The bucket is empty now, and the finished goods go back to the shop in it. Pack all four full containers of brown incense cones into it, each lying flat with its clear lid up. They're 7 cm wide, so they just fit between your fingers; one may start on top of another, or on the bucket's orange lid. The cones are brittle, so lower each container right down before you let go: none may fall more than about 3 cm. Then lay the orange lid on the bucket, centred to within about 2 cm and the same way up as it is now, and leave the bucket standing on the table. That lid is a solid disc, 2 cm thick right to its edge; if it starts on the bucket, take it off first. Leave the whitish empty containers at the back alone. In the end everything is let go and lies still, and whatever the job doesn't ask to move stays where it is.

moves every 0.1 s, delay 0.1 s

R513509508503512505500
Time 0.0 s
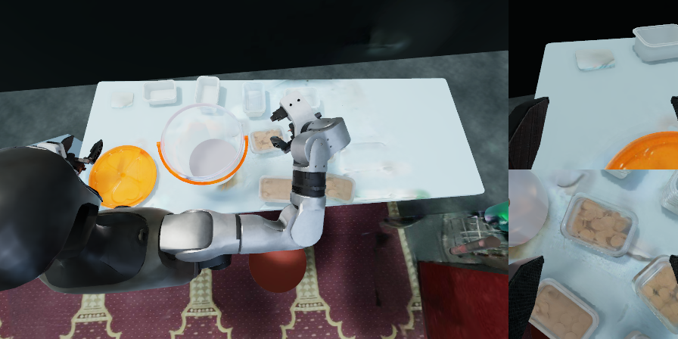C574 R519641314466583544582504557083e521614256 L380664325518533593598500481082e395653236

R525518516507525510500
R534524521508534513500
R537525520507536513500
R538523519507537511500
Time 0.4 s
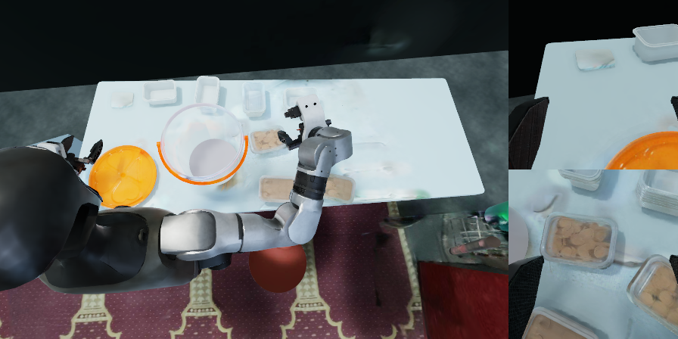C574 R526647320471575560594511532083e520620258 L380664325518533593598500481082e395653236

R537524517506537511500
R535522516504537510500
R533521514503537509500
R531520511501538509500
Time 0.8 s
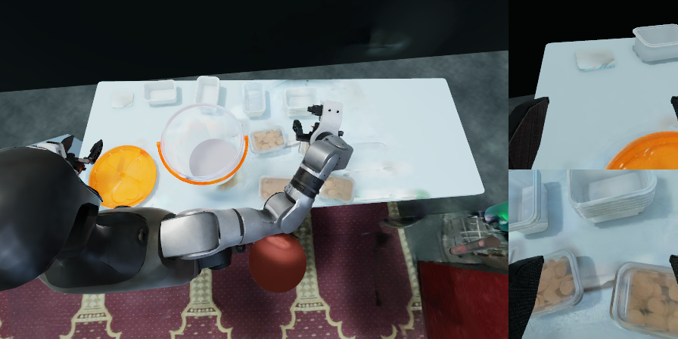C574 R538655327492566574597524490083e515628264 L380664325518533593598500481082e395653236

R529520508499538509500
R526516505497537508500
R523516502495537508500
R519513497493536509500
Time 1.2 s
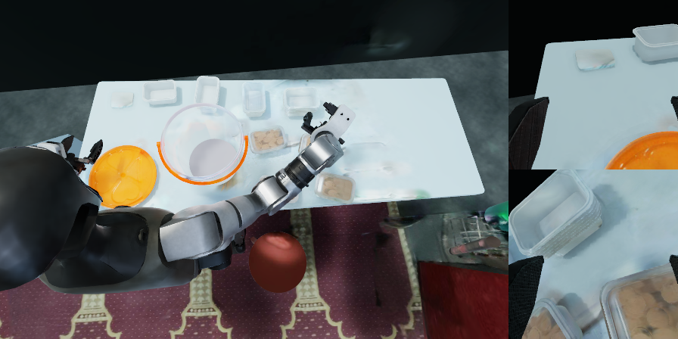C574 R548661331518567572579535449083e509632274 L380664325518533593598500481082e395653236

R516511494492536510500
R510508488490534511500
R506505485488533512500
R501501480488532514500
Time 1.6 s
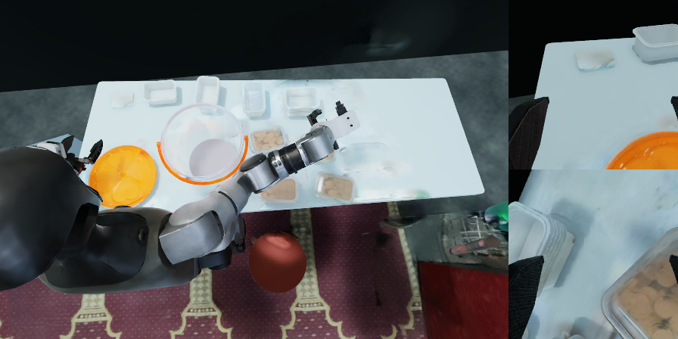C574 R552664330535576555543539418083e503628284 L380664325518533593598500481082e395653236

R498498476488532515500
R495496471489531517500
R492495468490529520500
R495502473493523516500
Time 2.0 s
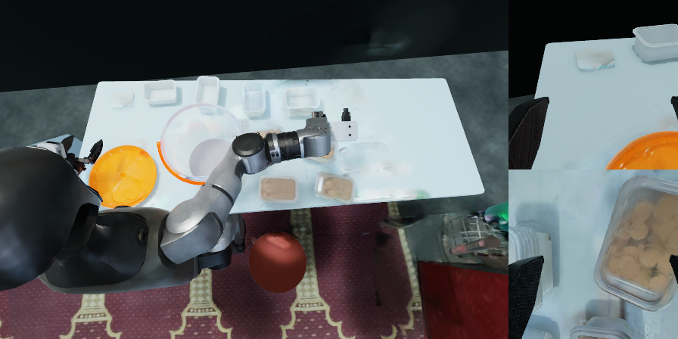C574 R550665323532589532501533406083e499620292 L380664325518533593598500481082e395653236

R497510481494516511500
R500512492496507504500
R505506499
R507500501499499497500
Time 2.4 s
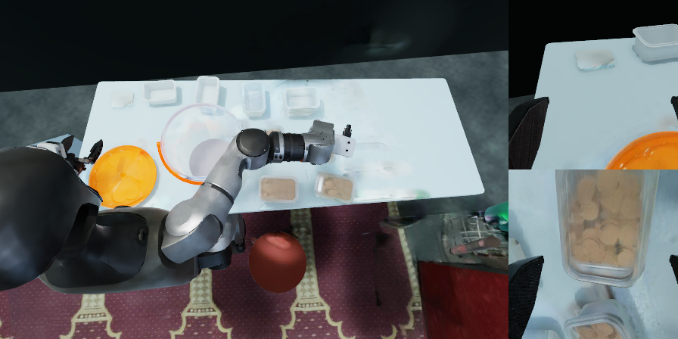C574 R547670316522595521478525406083e500616292 L380664325518533593598500481082e395653236

R507494503500499496500
R507491504501499496500
R506491504500499496500
R506492504500499496500
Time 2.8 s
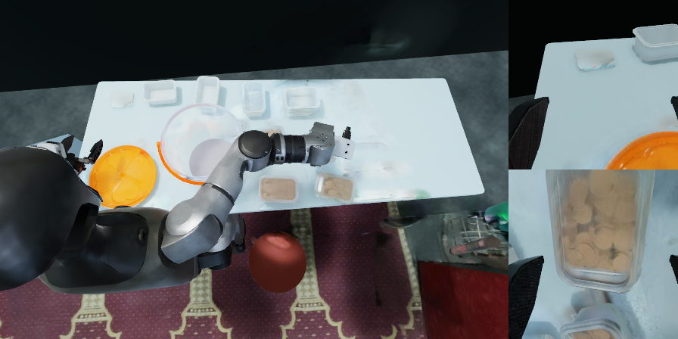C574 R547671316521596520477525406083e500617292 L380664325518533593598500481082e395653236

R507491503500499495500
R507491504501499495500
R506491504501499495500
R505491505500498496500
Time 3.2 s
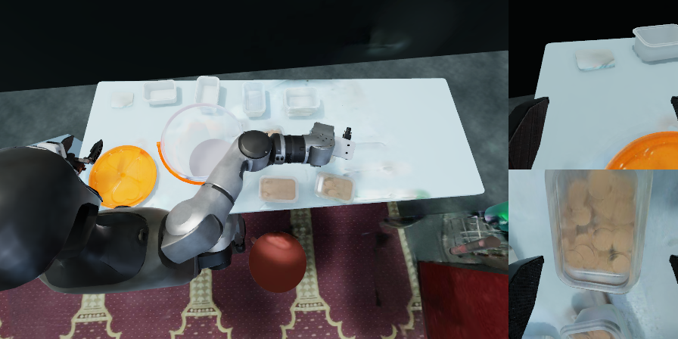C574 R547671315521596520477525406083e500617292 L380664325518533593598500481082e395653236

R505491504500498496500
R506491504500498496500
R506491504500498496500
R506491504500498496500
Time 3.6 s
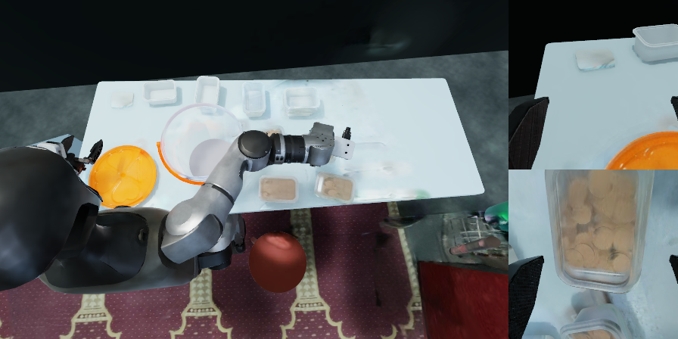C574 R547671316521596520477525406083e500617292 L380664325518533593598500481082e395653236

R506491504500498496500
R507491503500499495500
R507491503500499495500
R512491505500499493500
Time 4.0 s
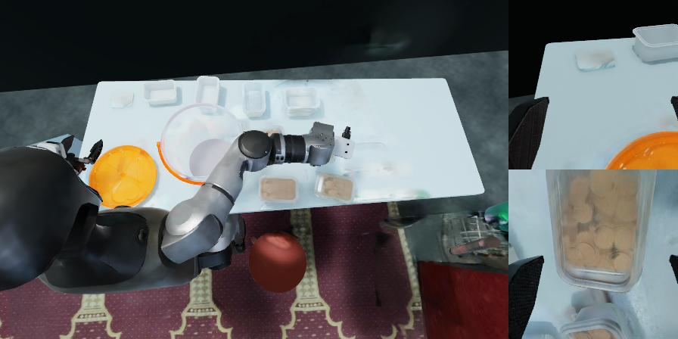C574 R547671316521596520477525406083e501617292 L380664325518533593598500481082e395653236

R516491508501499492500
R515491508501499492500
R512490506501499494500
R508491505501499495500
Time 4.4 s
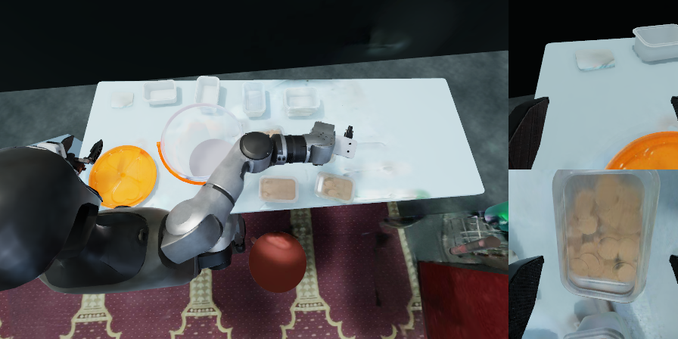C574 R549672316524595520477525406083e501617291 L380664325518533593598500481082e395653236

R506491505501499496500
R506491504500499495500
R506492504500499496500
R506491504500499496500
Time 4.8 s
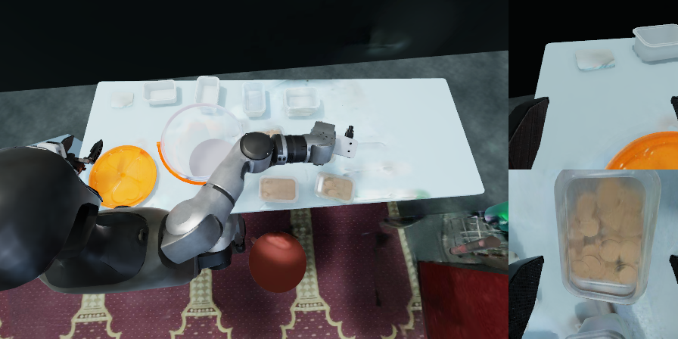C574 R550672316525595520477526406083e501617291 L380664325518533593598500481082e395653236

R506491504501498496500
R506491503501499496500
R506491504501499496500
R506491504500499496500
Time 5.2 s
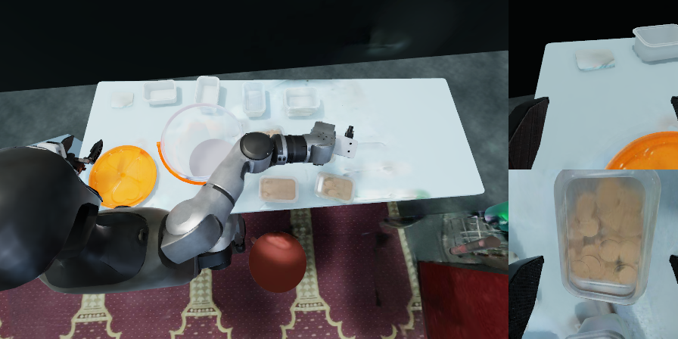C574 R550672316525595520477526406083e501617291 L380664325518533593598500481082e395653236

R506491505500498496500
R506491504500498496500
R506491504501499496500
R506491503501499495500
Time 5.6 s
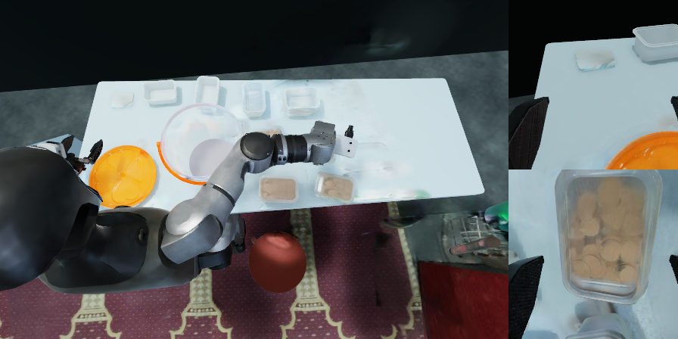C574 R550672317524595520478525406083e501617291 L380664325518533593598500481082e395653236

R506491504501499495500
R505491505500498496500
R505491505500498496500
R506491505500498496500
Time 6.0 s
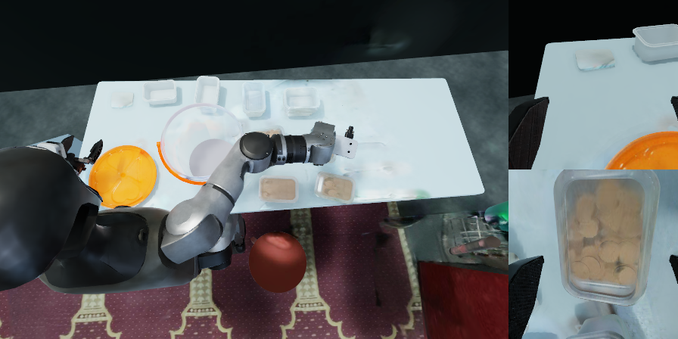C574 R550672316525595520477526406083e501617291 L380664325518533593598500481082e395653236

R506491504501499496500
R506491504500499496500
R506491504500499496500
R506491504500498496500
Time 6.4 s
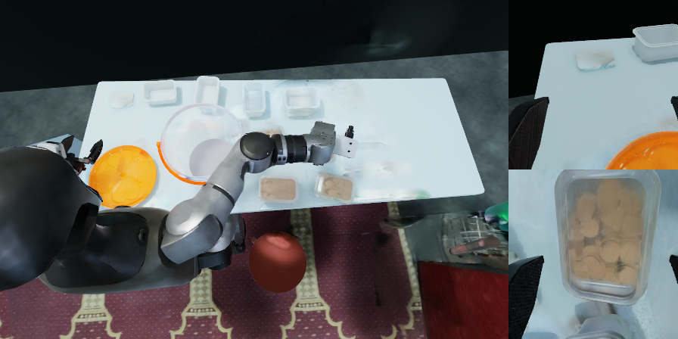C574 R550672316525595520477525406083e501617291 L380664325518533593598500481082e395653236

R506491504501498496500
R506491504501499496500
R506491504501499496500
R506491504501499496500
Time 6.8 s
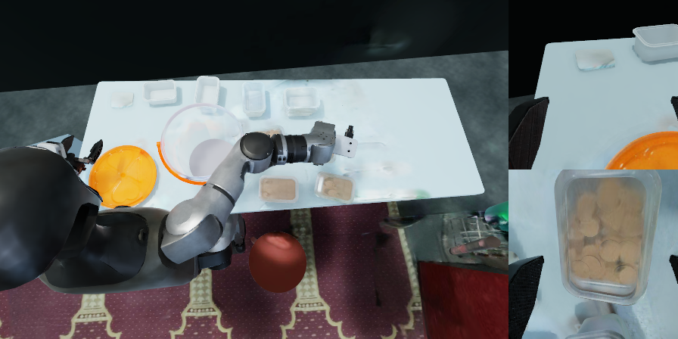C574 R550672316525595520478525406083e501617291 L380664325518533593598500481082e395653236

R506491504501499496500
R506491504501499496500
R505494504501499496500
R505496505501499496500
R506504505501499496500
R506510506501498496500
R506510513501498496500
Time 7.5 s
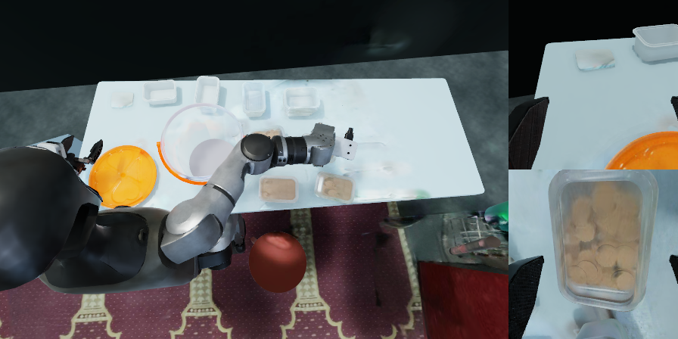C574 R550674316525595520477526406083e502619290 L380664325518533593598500481082e395653236

R507506519501498496500
R507502520501498496500
R507502512501499496500
R504503508501499497500
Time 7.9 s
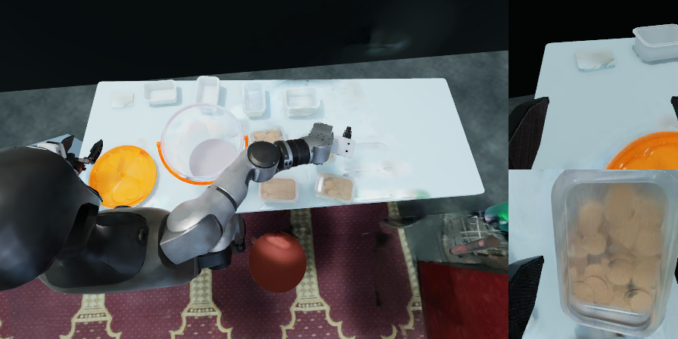C574 R552679319526594520478526406083e505621287 L380664325518533593598500481082e395653236

R504502504
R504501504
R504501503
R504499503
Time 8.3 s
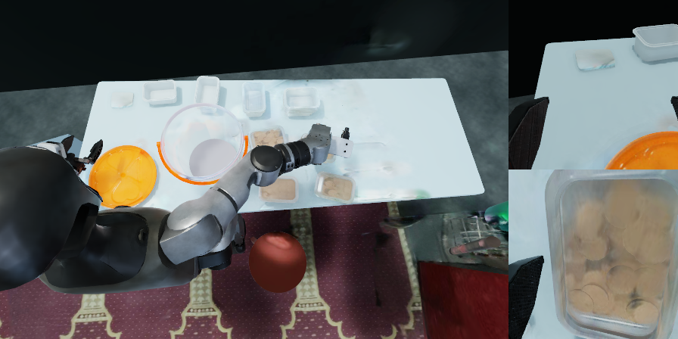C574 R552682320526594520478526406083e506622285 L380664325518533593598500481082e395653236

R504498503
R504498503
R504498502500499498460
R504496503500499498460
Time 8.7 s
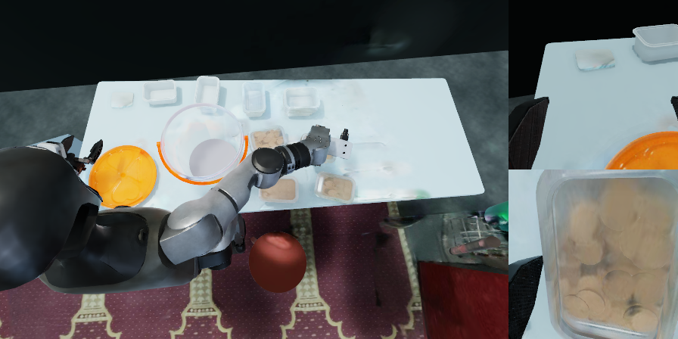C574 R552683319526594520478526406078e506623284 L380664325518533593598500481082e395653236

R504495503501499498460
R504495502501499498460
R504495502500499497460
R503496503
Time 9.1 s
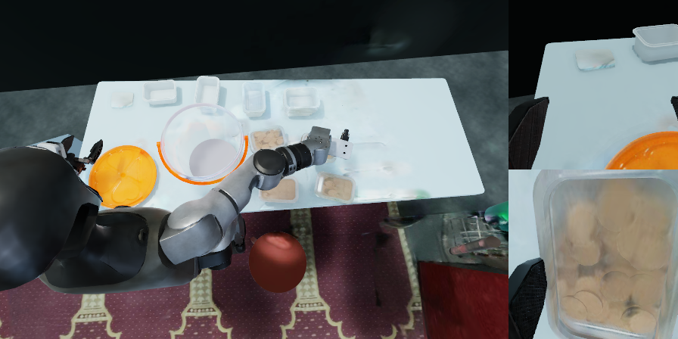C574 R552683319526594521478527406072e507623284 L380664325518533593598500481082e395653236

R503496503
R503495503
R503495503
R503495503
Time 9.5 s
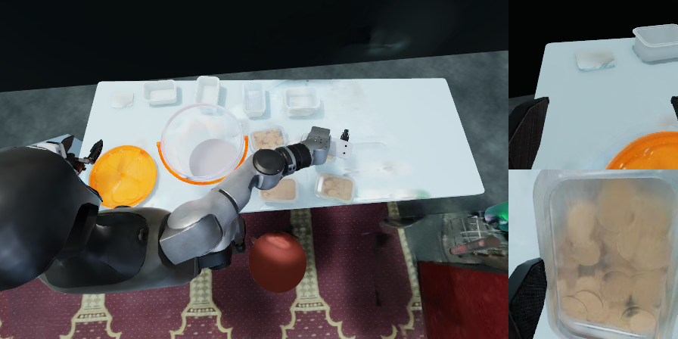C574 R552683319527594520478527406072e507623284 L380664325518533593598500481082e395653236

R503495503
R503495503
R502495503
R502496503
R503495503
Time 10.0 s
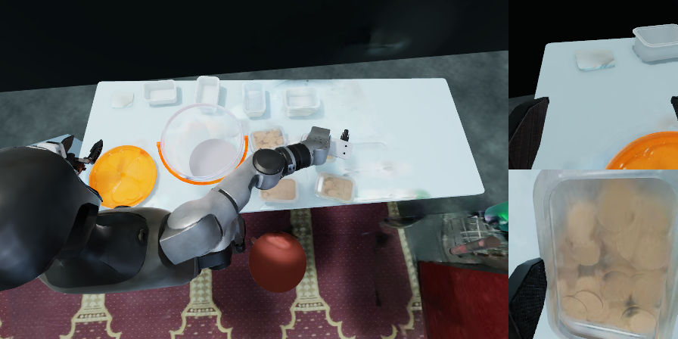C574 R552683319527594520478527406072e507623284 L380664325518533593598500481082e395653236

R503495503
R503495503
R504495502
R504495502
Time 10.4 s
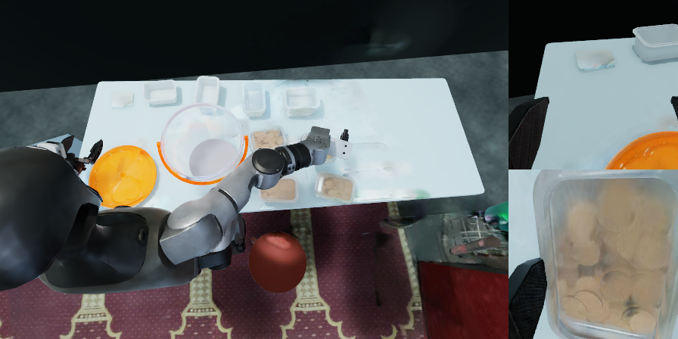C574 R552683320527594521478527406072e506623284 L380664325518533593598500481082e395653236

R501485502500498499490
R499474501501497500490
R501467506505488495490
R504468511508478489490
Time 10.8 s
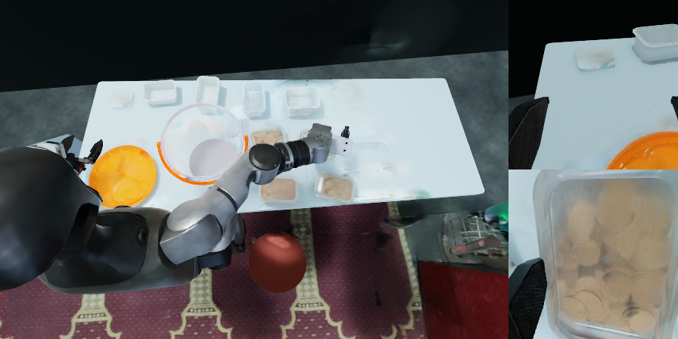C574 R550679321524594525479530407072e505622286 L380664325518533593598500481082e395653236

R504468519512470483490
R502467525514467481490
R498467527515465480490
R495464529516464480490
